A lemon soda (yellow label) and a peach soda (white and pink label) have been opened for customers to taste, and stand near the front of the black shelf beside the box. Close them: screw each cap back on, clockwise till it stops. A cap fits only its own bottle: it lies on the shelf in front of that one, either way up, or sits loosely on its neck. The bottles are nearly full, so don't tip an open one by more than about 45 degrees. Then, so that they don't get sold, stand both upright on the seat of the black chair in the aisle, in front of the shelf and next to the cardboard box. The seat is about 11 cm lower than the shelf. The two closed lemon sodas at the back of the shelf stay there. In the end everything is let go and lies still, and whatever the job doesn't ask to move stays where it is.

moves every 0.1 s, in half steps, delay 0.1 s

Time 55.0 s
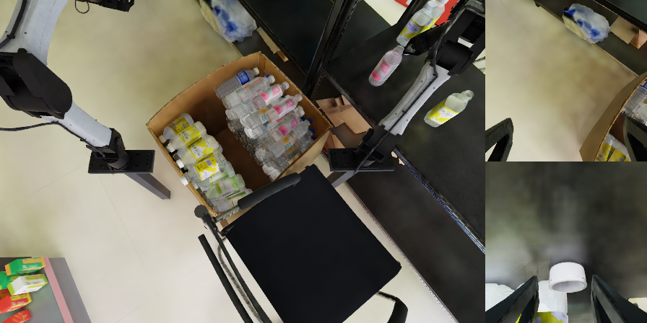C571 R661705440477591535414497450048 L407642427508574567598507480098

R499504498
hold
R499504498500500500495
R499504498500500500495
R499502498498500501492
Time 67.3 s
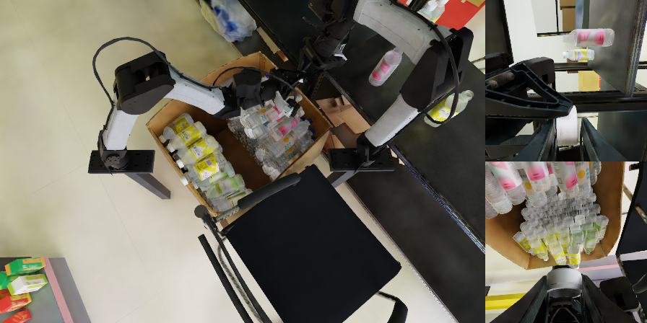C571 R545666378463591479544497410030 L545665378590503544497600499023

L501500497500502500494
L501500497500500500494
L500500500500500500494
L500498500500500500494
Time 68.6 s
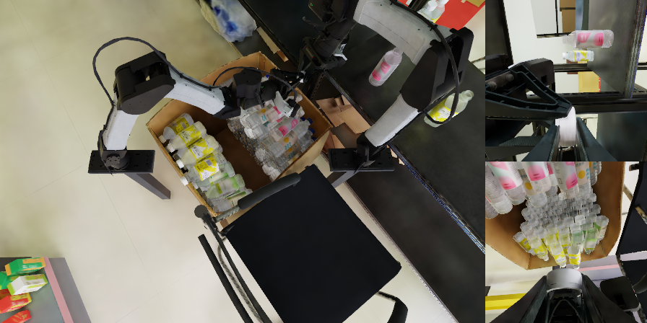C571 R545666378463591480544497410042 L545666378590504543497600499014

R500502500500500500516
hold
R502502499501500496500
R502502499504500492500
R503502501509500482500 L500498500460500478500
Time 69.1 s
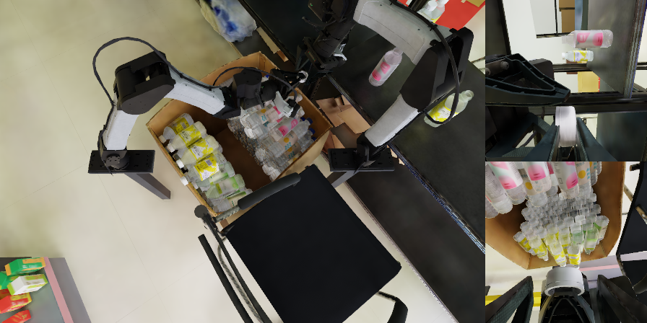C571 R545666378464591480544498410057 L545666378590504543497600499014

R504500505511500473500 L500498500419500459500
R506500506516502462500 L500498500386498443500
R510506509519504453500 L500498500368498434500
R513516512519506451500 L500498500359498431500
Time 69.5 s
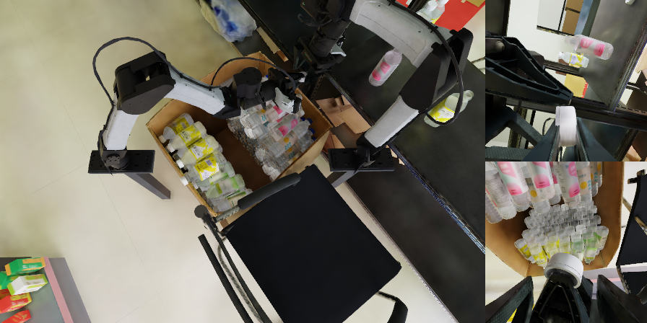C571 R544663377477597488547500412057 L545666378590503543517589458014

R517520517517508452500 L500498500356498428500
R517518517514510461500 L500498500353498427500
R515514518512508468500 L500498500353498427500
R514512514507506478500 L500498500351498428500
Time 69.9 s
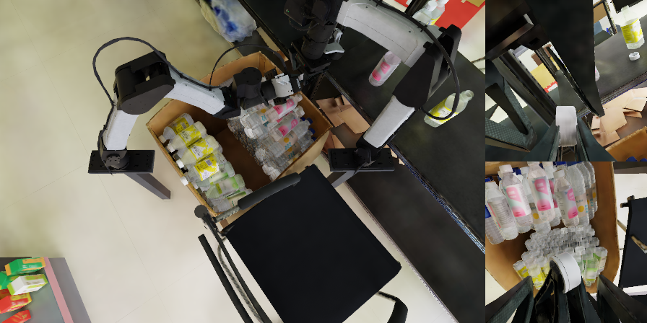C571 R544664378494600497546500411057 L545666378590503544540533415014

R510514511503504484500 L500498500351498428500
R509514507500504489500 L500498500351498428500
R506514504499502490500 L500498500353498427500
R506514504497502491500 L500498500353498427500
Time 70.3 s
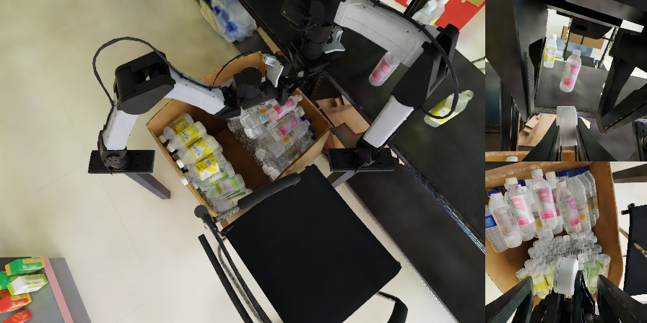C571 R545664379497600499545501411057 L545666378590503544542465416014

R505514502497502491500 L500498500353498427500
R503512503498502494500 L500498500353498427500
R503506501 L500498500353498427500
L500498500394498446500
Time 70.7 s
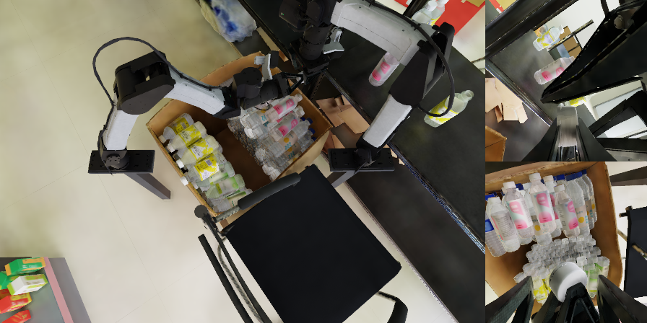C571 R545665379500600498544499410057 L545666378590504544521409465014

L500498500435498466500
L500498500466500482500
L500498500484500491500
L500498500492500494500
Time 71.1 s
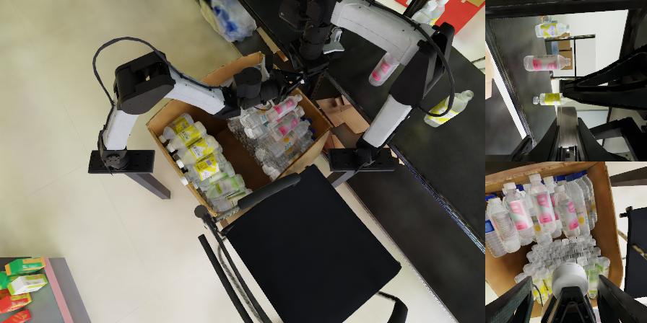C571 R546665379500600499544499410057 L545666377590504544505400498014

hold
hold
hold
hold
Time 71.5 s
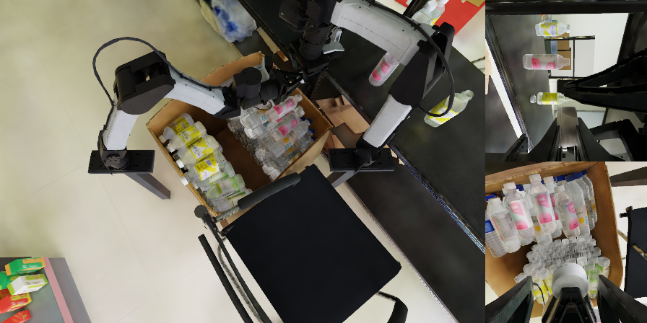C571 R546665379500600499544499410057 L545666377590503544503400502014

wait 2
R501504497
R501506496
R502510493497500499495
R499512492500500500495
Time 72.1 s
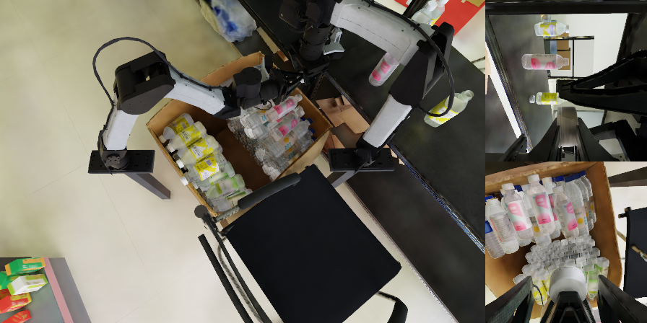C571 R546666378502600497544497410056 L545666377590503544503400502014

R497510492500500500492
R495506493501500502492
R497500497503500503492
R497498499503500503494
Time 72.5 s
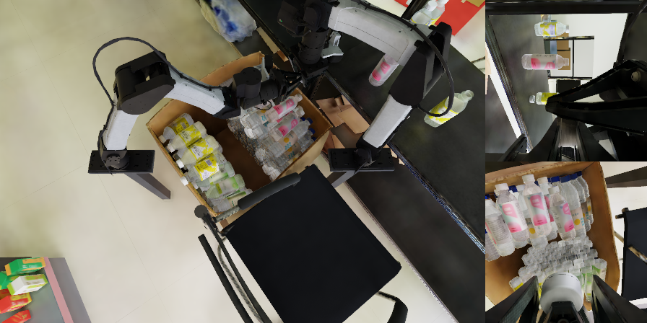C571 R546669377503600496544496410045 L545666377590503544503400502014

R497494499
R498492501
R498492501503500503495
R498492501503500503495
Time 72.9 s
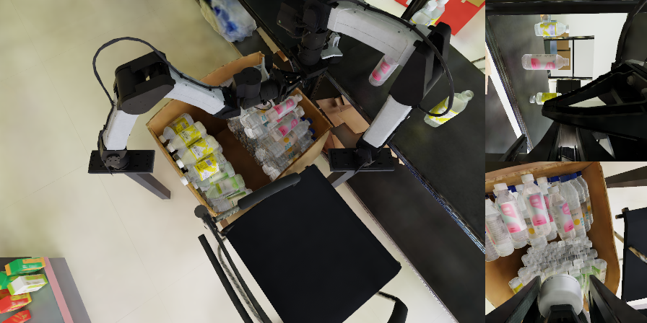C571 R546669377503600496544495410041 L545666377590503544503400501014

R498492501503500503492
R498492501503500503492
R500492500503500503492
R502494499501500502492
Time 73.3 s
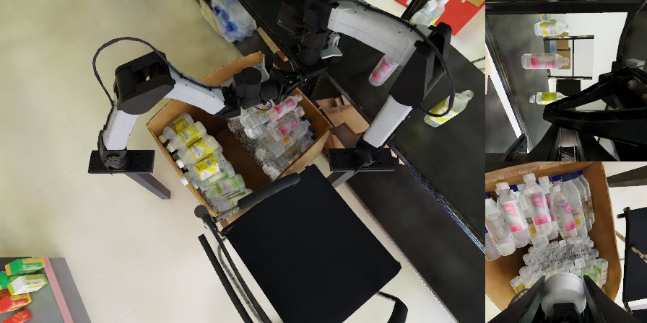C571 R546669377502600498544497410031 L545666377590503544503400501014

R502496499500500500492
R502496499500498500495
R500496500500498500495
R500496500501498502506
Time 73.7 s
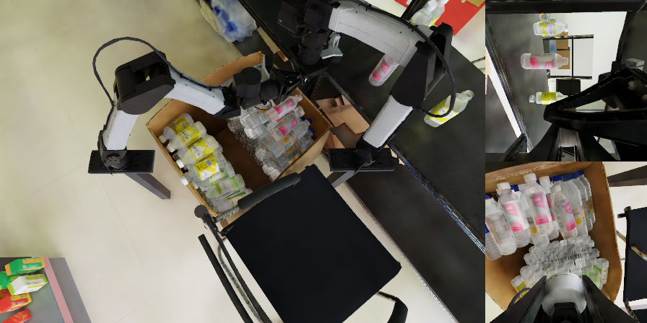C571 R546669377502600498543497410030 L545665377590503543503400501014

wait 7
L498504501
L498504501
L498504501
L498504501
L498504501
R497500499500500500514 L498504501
R500500500500500500512 L498504501
R498502501498502501507
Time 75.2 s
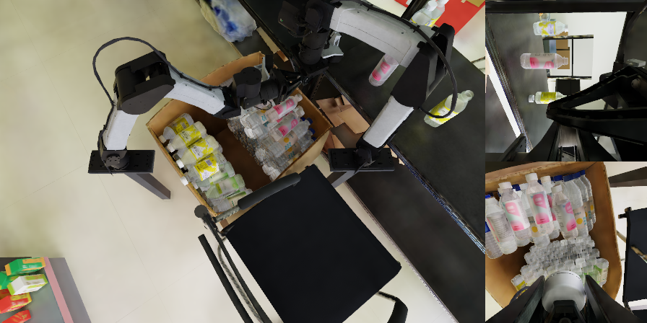C571 R546667377500600499545499411042 L545665377590503543502400502014

R498508501
R498510501497504497500
R499510503
R499510503
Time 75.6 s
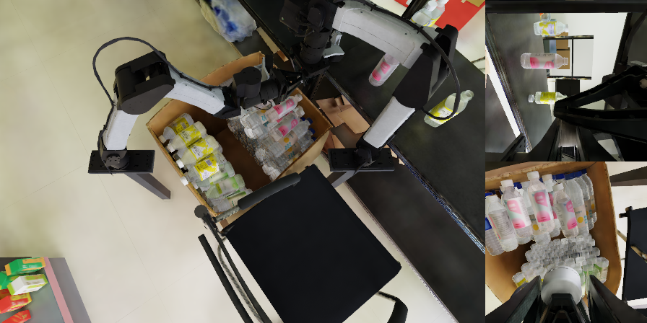C571 R546667377500600499545499411042 L545666377590503544502400502014

R499510503
R499504503
R501496502
R501486504
R502480506
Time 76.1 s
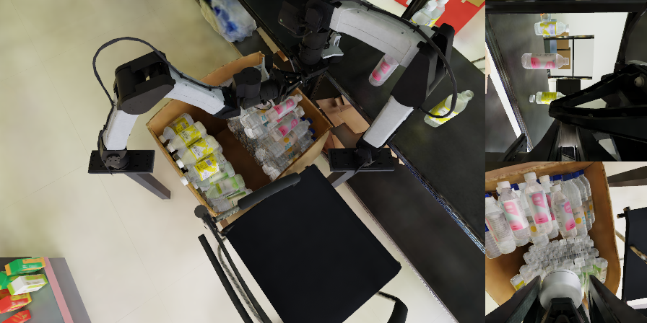C571 R546667377502600497544497410042 L545666377590503544503400501014

R500484506
R499490504
R497494503
R497494503
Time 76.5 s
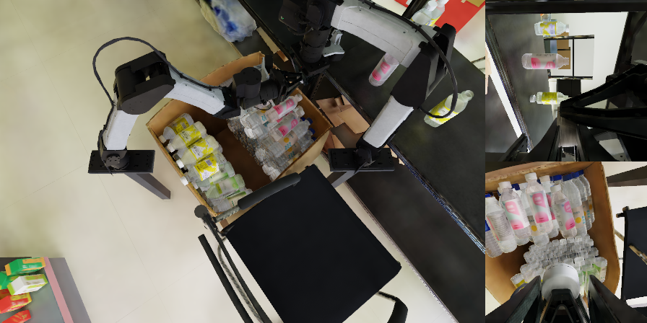C571 R546666377501600498544498410042 L545666377590503544503400501014

R499496503500500500495
R501498502500500500495
R501500502500500500492
R500500500500500500492
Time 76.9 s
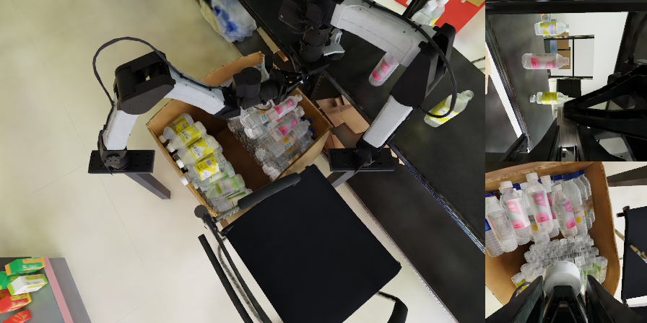C571 R546665377501600498544498410036 L545666377590503544503400501014

R500500500500500500492
R500500500500500500492
R500500500500500500492
R500500500500500500495
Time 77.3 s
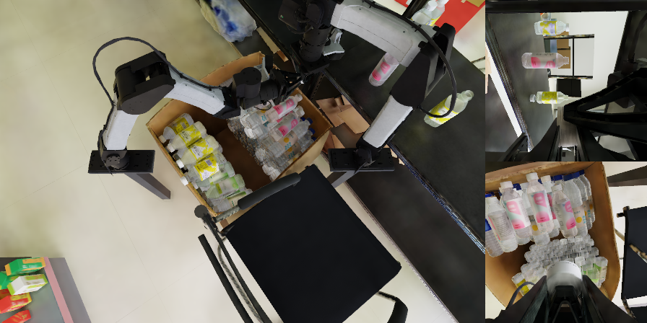C571 R546665377501600498544498410030 L545666377590503543503400501014

R500500500500500500495
R500500500500500500506
hold
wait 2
L500500500500498500515
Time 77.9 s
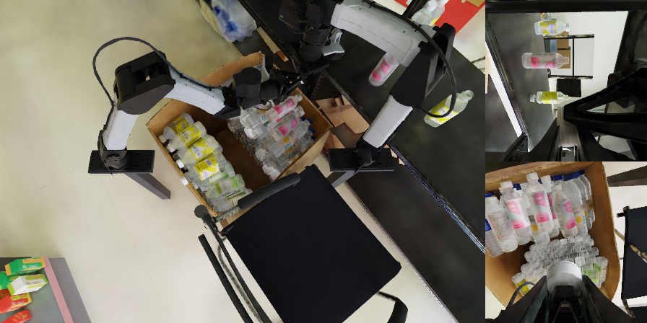C571 R546665377501600498544498410030 L545666377590503543503400501014

L500500500500498500515
L500500500500500500509
L501496497
L501496497
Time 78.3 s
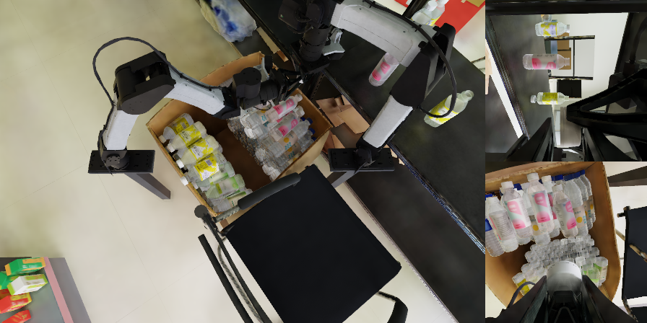C571 R545665378501600498544498410030 L545666377590504544503400501029

hold
L502496499
hold
L491496493
L481496488
L463500479505500502500
L452494472510502503500
R513498506502504499500 L451498469520502510507
R523498511502508499500 L453504468527504516507
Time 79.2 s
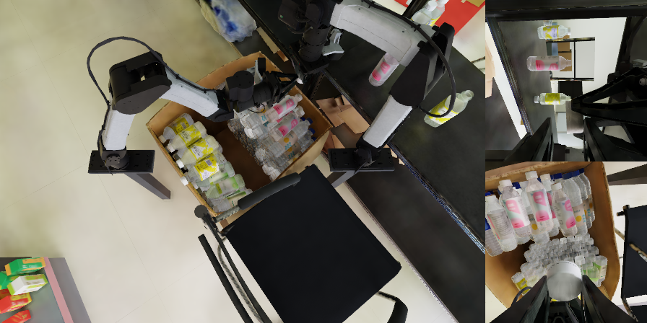C571 R545666377501600497544497410030 L538670376589505546507400499032

R547496524503520501500 L465494472538504516510
R568494531504528501500 L475480473546506516507
R583490530505534502500 L484476474546508516510
R586486527508536504500 L487482475545508518507
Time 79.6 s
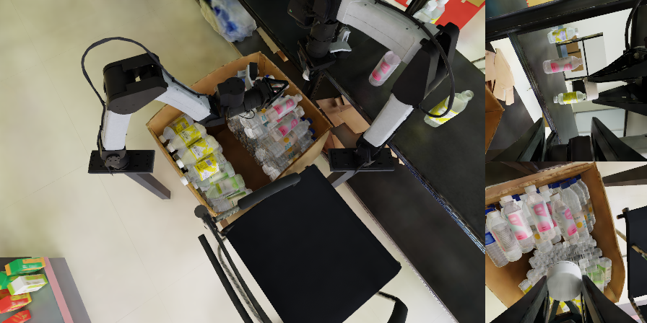C571 R554666382501600497532497405030 L532674374588509546519404481045

R576488522508532504500 L489480476539508514500
R576492517507532502500 L489478476538508512507
R580494516507534502500 L487478475541508513507
R573494514509532501500 L488478477536508513500
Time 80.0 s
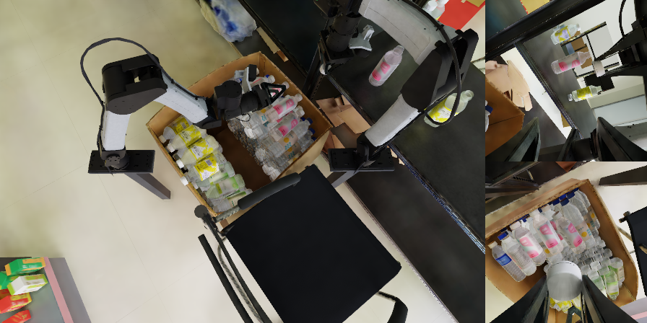C571 R567665386499600498513498401030 L530677373588510546529411465054

R575492514509534501500 L488478477538508512507
R581492514509536501500 L488478477539508514507
R572494513506532500500 L490478478536508511500
R572494517506534500500 L489478476536508513507
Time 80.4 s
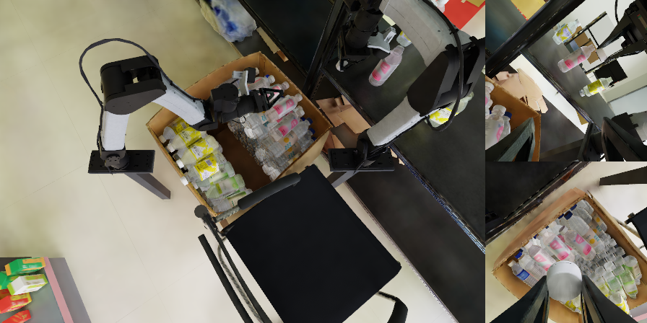C571 R579664388498600500494500400030 L527679372588512546536421450060

R573494521504536499500 L488480477539508514507
R566494519504532499500 L489480476534508511500
R566492525502532499500 L488478479536508511507
R571490532501534497500 L488480479538508512507
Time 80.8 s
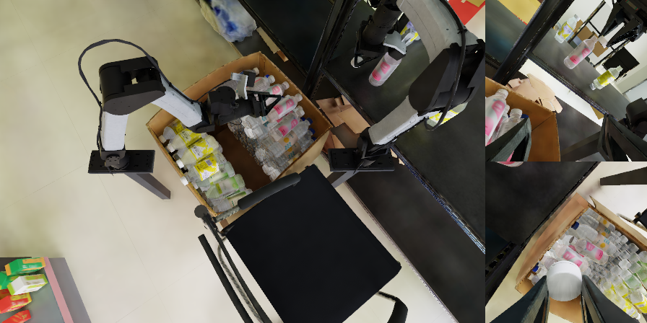C571 R590664391498600501476500403030 L525681371588513546542434438070

R568490535501532497500 L488478479536508511500
R570492530499532498500 L490480478536510511507
R576492530499534498500 L488480479536510513507
R576492528499532498500 L488480479534510511500
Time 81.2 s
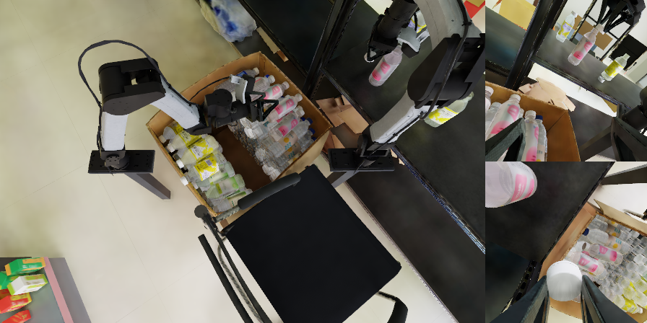C571 R602663396498600500458499409030 L522683370588514546546449427079

R567494523499528498500 L490480478534510511506
R557494516499524498500 L490478478533510509506
R550494514499520498500 L492478477531510508500
R541494513499516498500 L495476479525508506500
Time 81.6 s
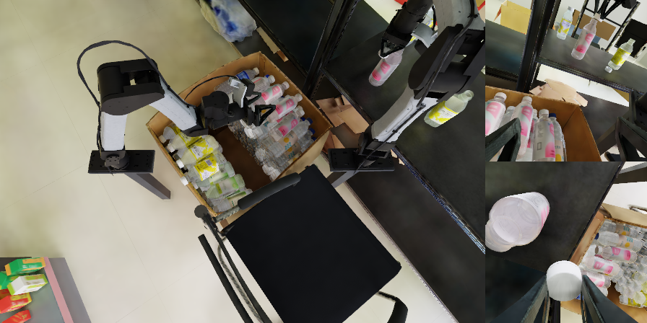C571 R611663399498600498447498415030 L520685369588515546548463421084

R536496511501514497500 L493476479528510507507
R531496508501512497500 L491478480531510508507
R528494507501512497500 L491480480531510508500
R522494507501508497500 L493478481525508506500
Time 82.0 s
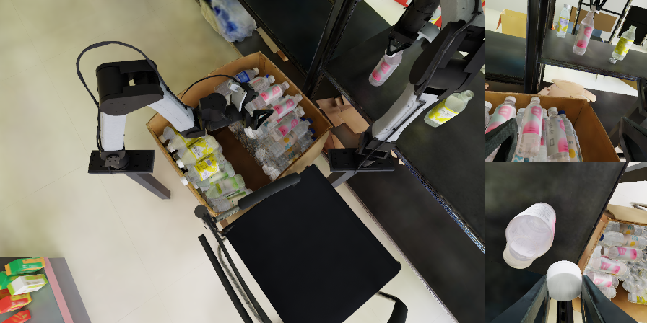C571 R615663400498600498442497419030 L518686368587516546548477416091

R515496505501506497500 L495478480525508506505
R510496505 L493476481525508506505
R510496503 L493476481523508505500
R510496503 L496476482520508503500
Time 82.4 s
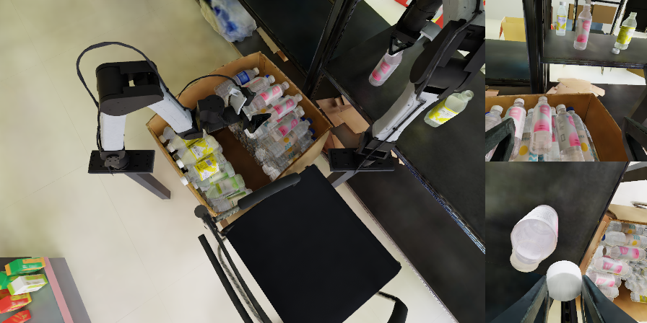C571 R616663400498600498440497420030 L516687367587517546548491413095

R510496503 L498474482517508500500
R508498504 L500472483514508497500
R505498502 L501472485509506497500
R504500501 L503472484505506496500
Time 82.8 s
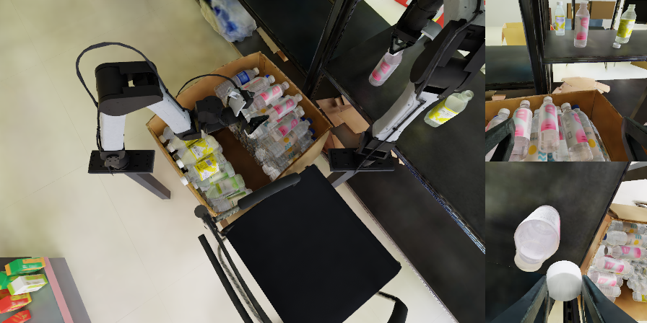C571 R617662400498600498439498421030 L515687367587517546547498412095

L504472486502506495500
L504474486502506493500
L503478484502506495500
L504482486501506496500
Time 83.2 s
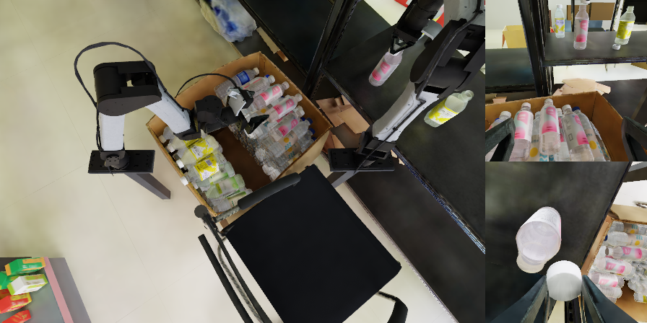C571 R618662400499600498439498421030 L515686366588516546546499411095

L503486490
L502492495
L502498495
hold
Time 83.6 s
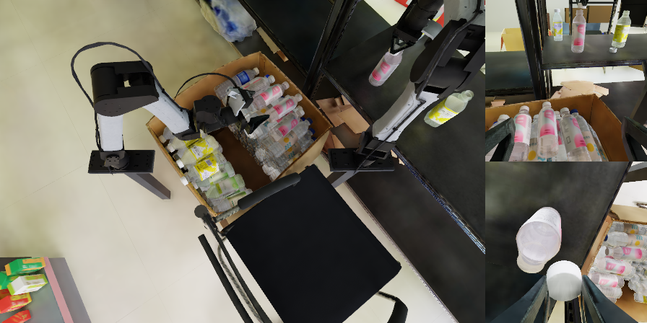C571 R618662400499600498439498421030 L515684365588514545545499411095

hold
hold
hold
hold
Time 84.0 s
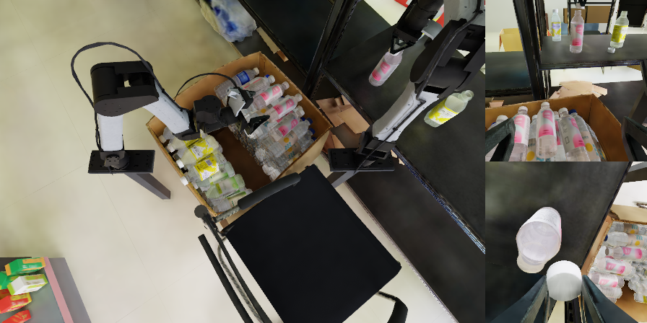C571 R618662400499600498439498421030 L515684365589514544545498410095

R511500507
R522500513
R531500521
R531500521498500501500
R522500515
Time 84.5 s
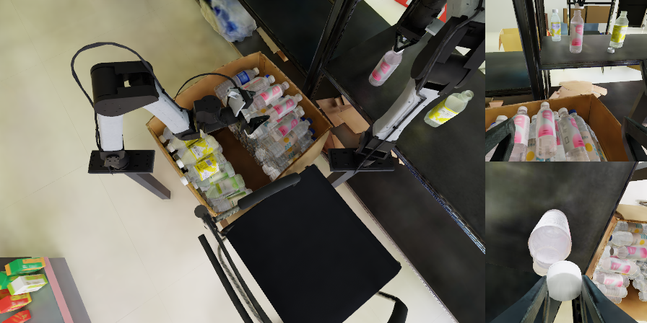C571 R621662403499600498437498423030 L515684365589514544545498410095

R514500510
R509498507
R506498504
R503500503
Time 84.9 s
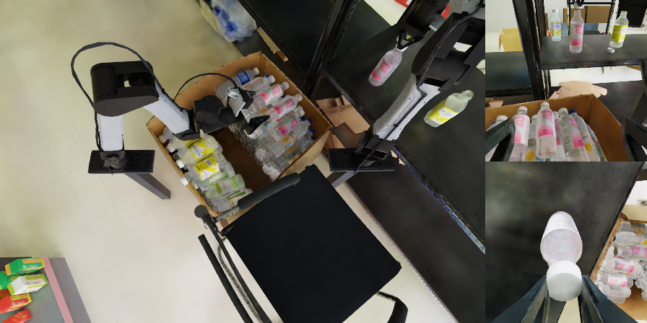C571 R624662405499600498436498423030 L515684365589514544545498410095

R500504500
R500508500
R500514500
R499520498
R499524496
R497524492
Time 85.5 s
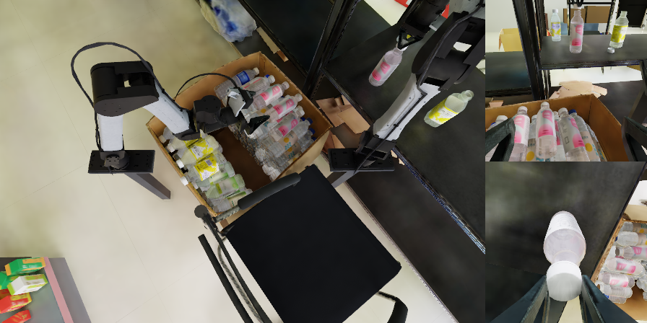C571 R625663405499600498436498423030 L515684365589514544545498410095

R497520492
R498514494
R498510494
R498508494
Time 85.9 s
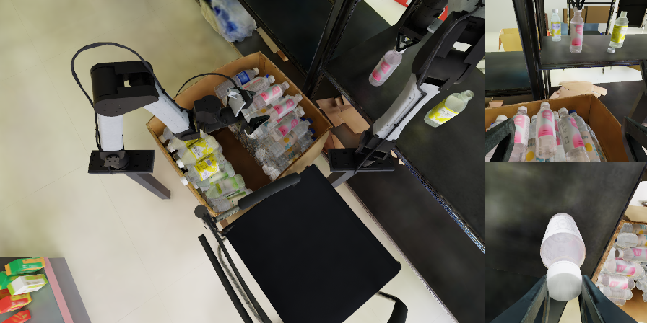C571 R625665405499600498436497423030 L515684365589514544545498410095

R498508494
R498506494
R498506494
R498506494500498500540
R498506494498498501540
R499500496500500500527
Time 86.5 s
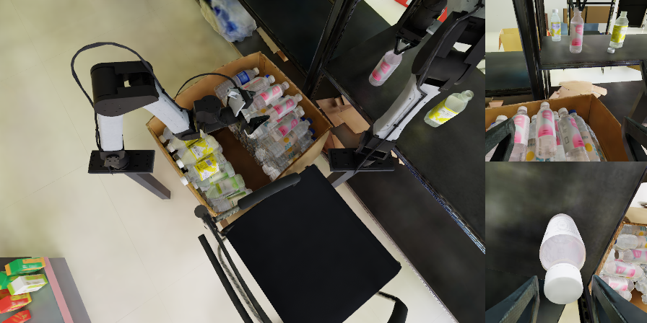C571 R624666404499600497437497422068 L515684365589514544545498410095

R498496501502500499506
R498496501
R500496500
R500496500
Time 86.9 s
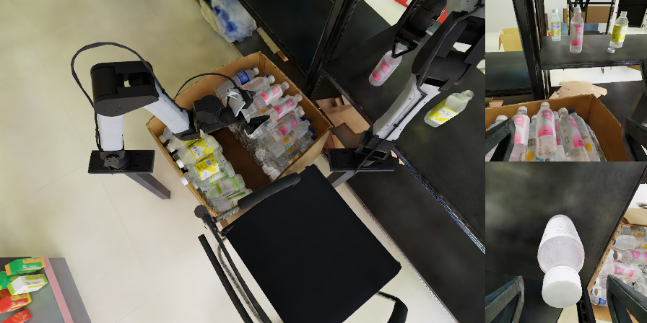C571 R624666404499600497437497422074 L515684365589514544545498410095

R500496500
R500496500
R500496500
R501498497
R505500496
R505502496
R503502497
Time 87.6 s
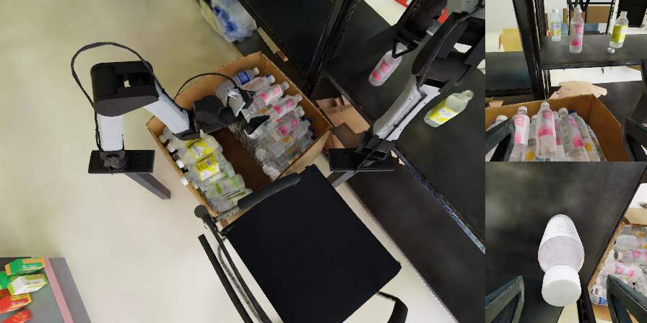C571 R625666404499600498437497422074 L515684365589514544545498410095

hold
hold
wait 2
R503512501
R503522501
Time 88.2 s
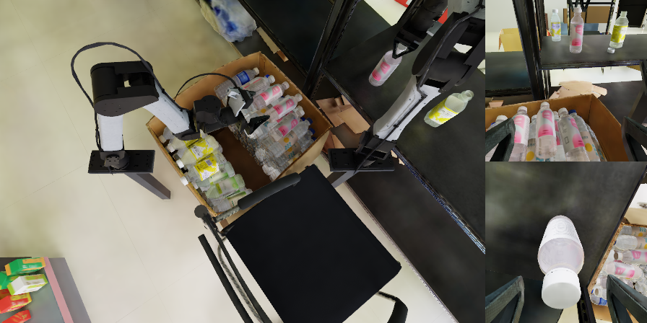C571 R625667404499600498437498422074 L515684365589514544545498410095

R501542502498500501505
R500554500498500501505
R499540498
R498536494
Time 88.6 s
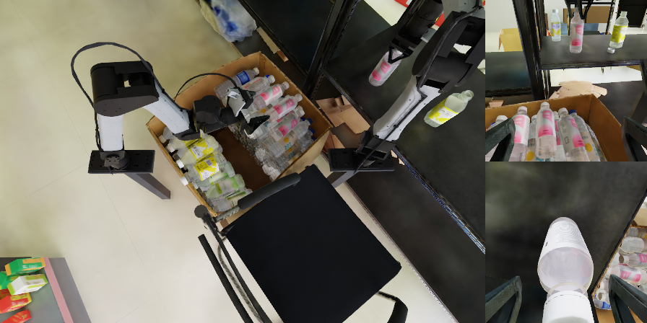C571 R625675404499600498437497422078 L515684365589514544545498410095

R500534500
R499532498
R499526496
R499524498
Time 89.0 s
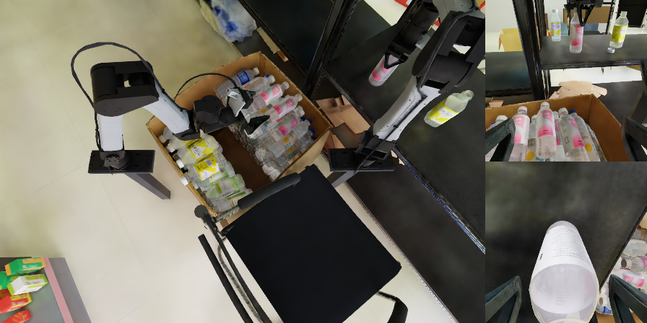C571 R625679405499600498437498422078 L515684365589514544545498410095

R499516498
R499508498
R499504498
hold
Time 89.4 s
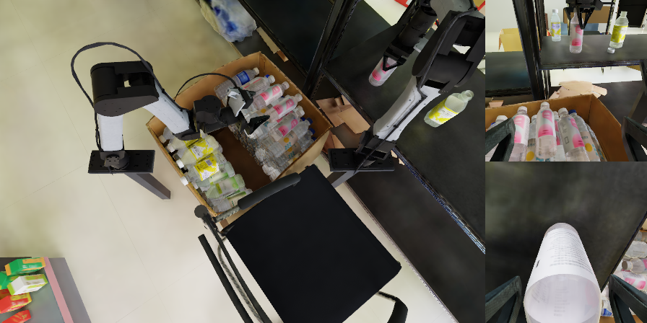C571 R625681404499600498437498422078 L515684365589514544545498410095

hold
hold
R500502500500500500492
R500502500500500500492
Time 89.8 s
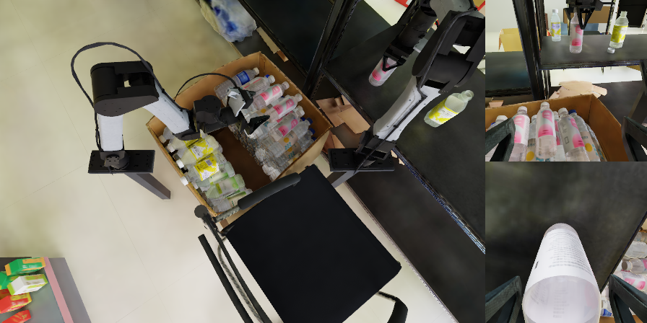C571 R625681404499600498437498422077 L515684365589514544545498410095

R500502500498500501484
R500500500500500500484
R501500502500500500484
R500500500498500501484
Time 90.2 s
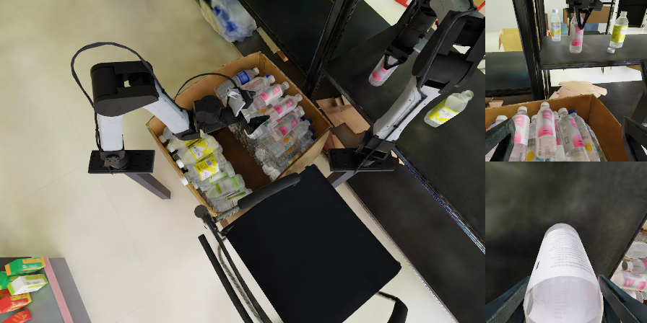C571 R625681404499600498437498422057 L515684365589514544545498410095

R500500500498500501484
R501500502500500500484
R501500502500500500492
R501500502500500500492
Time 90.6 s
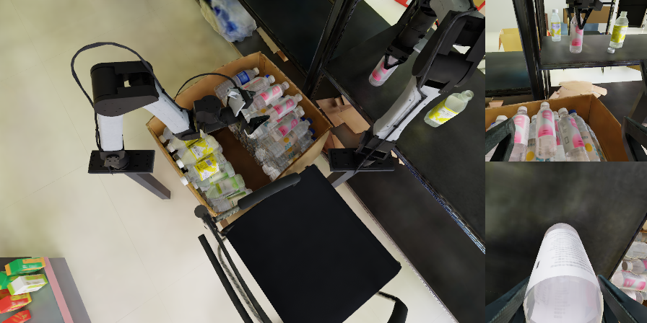C571 R625681404499600498437498422056 L515684365589514544545498410095

R501492502500500500492
R501484502
R501476504
R502470506
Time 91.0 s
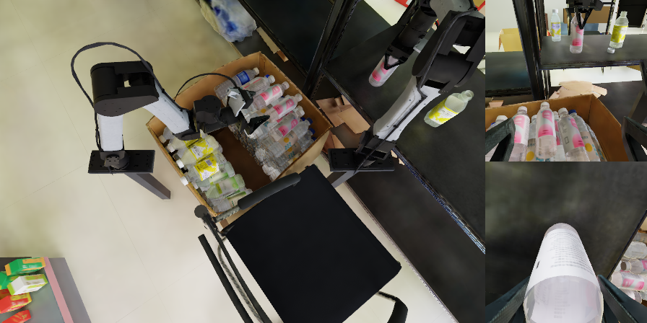C571 R625681403499600496437496422056 L515684365589514544545498410095

R505472515506500498490
R505478515506500498490
R504484511
R504488511
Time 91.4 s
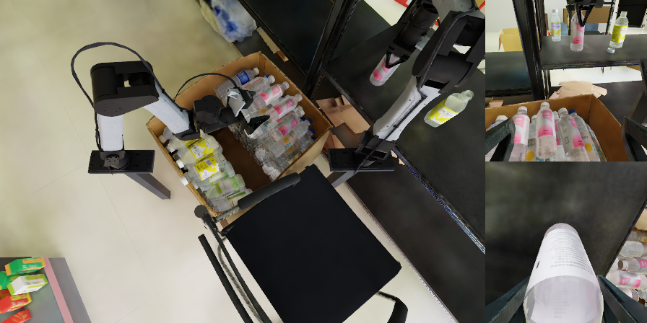C571 R625679403499600496437496422056 L515684365589514544545498410095

R504488511
R504488511
R503490509
R502496506
